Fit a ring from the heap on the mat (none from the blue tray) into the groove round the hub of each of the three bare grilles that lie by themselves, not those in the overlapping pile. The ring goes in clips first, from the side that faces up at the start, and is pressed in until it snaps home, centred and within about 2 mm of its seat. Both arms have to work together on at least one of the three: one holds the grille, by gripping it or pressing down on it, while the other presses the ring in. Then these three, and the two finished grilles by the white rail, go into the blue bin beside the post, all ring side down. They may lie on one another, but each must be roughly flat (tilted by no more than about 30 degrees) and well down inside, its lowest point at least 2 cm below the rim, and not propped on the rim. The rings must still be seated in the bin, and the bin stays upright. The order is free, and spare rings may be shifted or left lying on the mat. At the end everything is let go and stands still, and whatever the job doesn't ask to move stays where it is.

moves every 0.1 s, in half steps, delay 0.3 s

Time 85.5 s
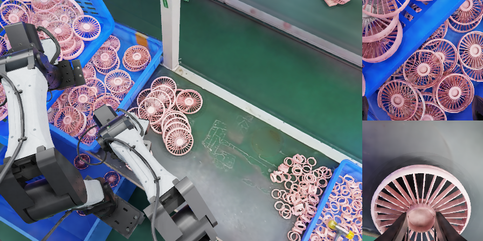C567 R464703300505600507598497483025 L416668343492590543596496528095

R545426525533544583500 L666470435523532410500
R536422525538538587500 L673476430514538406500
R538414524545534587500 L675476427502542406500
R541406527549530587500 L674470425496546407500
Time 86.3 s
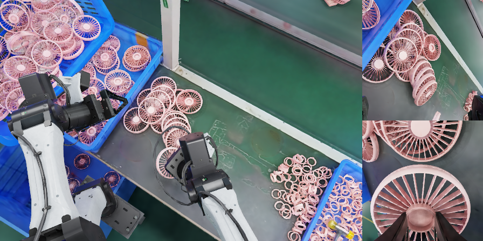C567 R494690295453579540560562449025 L459666322564561546569428501095

R588362511593490554500 L648466436465558433500
R595354504601482540500 L643466443460560440500
R584358497597474522500 L638468451457562447500
R568372490588468504500 L636468455456564454500
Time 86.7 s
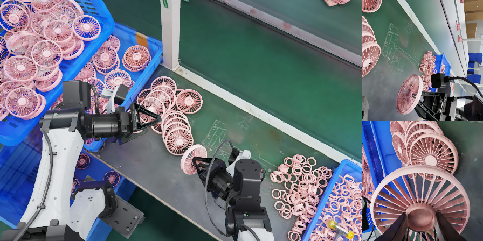C567 R513682295440545566527589464025 L485667310591540513540409498095

R537394485570468493500 L619466458466554462500
R519414482556472488500 L604460459475542470500
R501434486540478488500 L577454461490526476500
R495450491526484489500 L560454464498516480500
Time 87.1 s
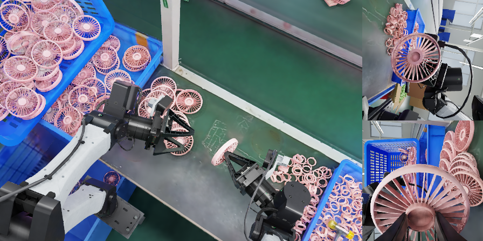C567 R530669295436512576516599499025 L507669301595520475524404513095

R494464497518488492500 L536460479502508485500
R496470500513492495500 L519468496506500490500
R498472504513494495500 L509478504505498492500
R500474504510496494500 L507488500
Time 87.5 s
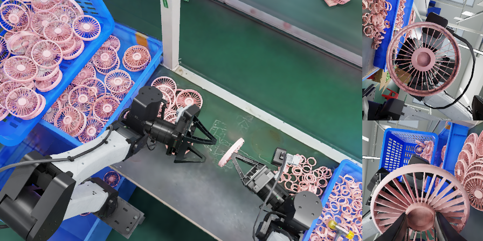C567 R530665293430505571518598512025 L518666295593511464518403517095

R501480506509498495500 L505492497
R500488504 L504494495
R498494501 L502498496
hold
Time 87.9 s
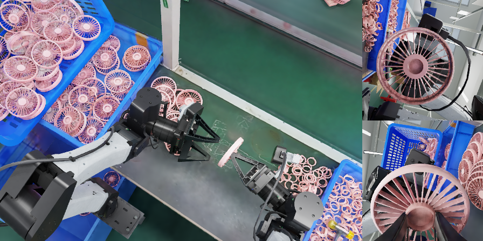C567 R530662293429503570520597516025 L519664296593509465515402516095

hold
hold
hold
hold
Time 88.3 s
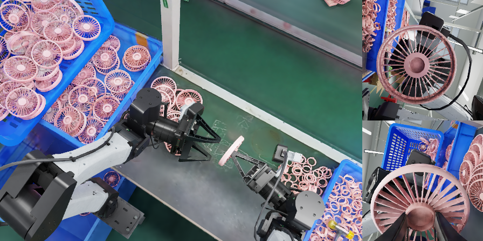C567 R530662293429503570520597517025 L519663296593508465514402515095

hold
hold
hold
L512498488
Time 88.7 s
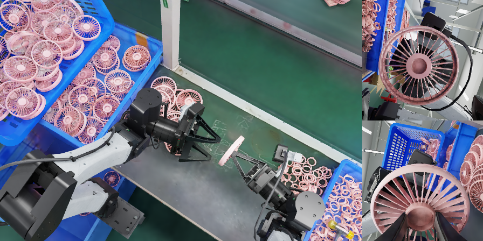C567 R530661293429503570521596518025 L519663296593508465514402515095

L524496479
L536494474
L541492478
L538496498
L533498513500494500500
L529500529500494500500
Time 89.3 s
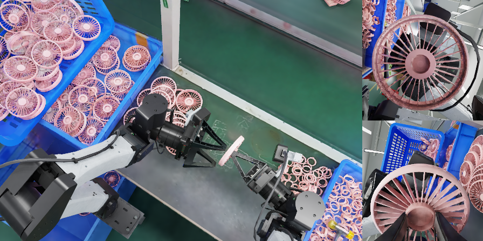C567 R530661293429503570521596517025 L523664290592509462516402515095

L529494534502496496500
L529492534504496495500
L528496532
L519494524
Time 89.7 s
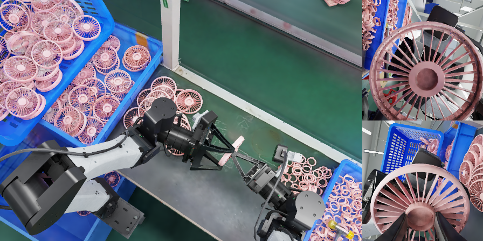C567 R530662293429503570520597517025 L528666291592510462517403516095

L512492516
L506490510
L505490509
L505490509
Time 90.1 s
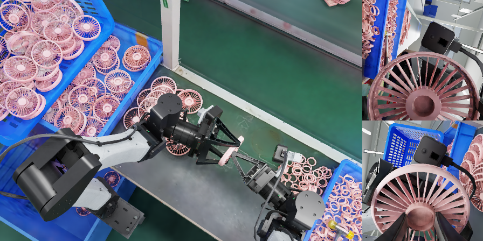C567 R530662293429503570520597516025 L530667295593509463516402515095

L505490509
L505492509
L504494507
L503496505
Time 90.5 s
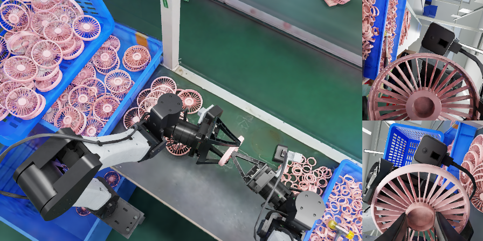C567 R530661293429503570521596517025 L531666295593509464515402515095

hold
hold
hold
hold
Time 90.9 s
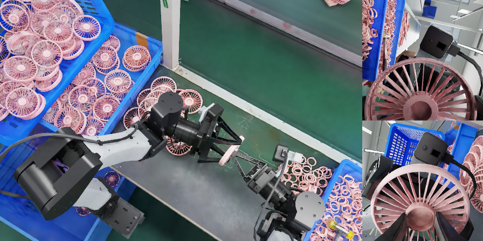C567 R530661293429503570521596518025 L531665296593509464515402515095

hold
L500500500498500501487
L500500500500500500487
L500500500500500500493
L500500500500500500494
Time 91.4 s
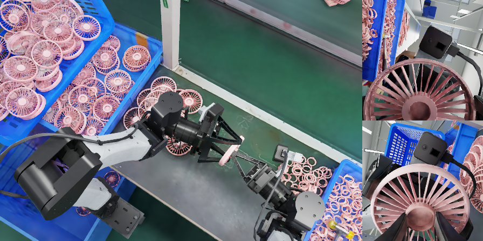C567 R530661293429502570521596518025 L531665296593509464515402515089

L500500500500500500494
L500498500500500500494
R500502500498500501514 L500498500500500500504
R500502500498500501509
R500500500500500500505
R500500500
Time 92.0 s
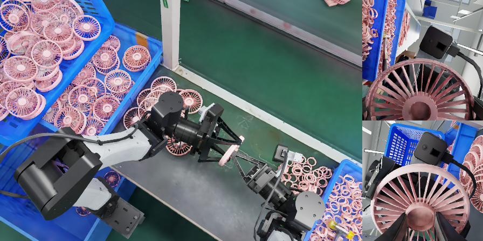C567 R530661293429503570521596517029 L531666296593509464516402516088

hold
hold
hold
R516500488 L484500512
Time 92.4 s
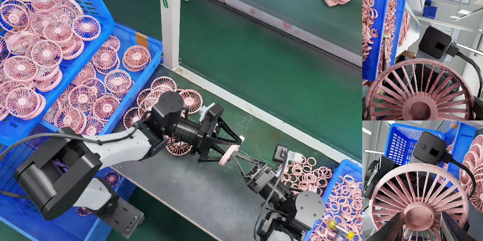C567 R530661293429503570521596517035 L531666296593509464516402516088

R531500474 L469500526
R544502472494524494500 L441504553517488501500
R545504474486546488500 L421504570534476503500
R540510477473560474500 L405508584553468511500
R548536488458570469500 L397516589561464517500
R561566497438568462500 L395532597565466531500
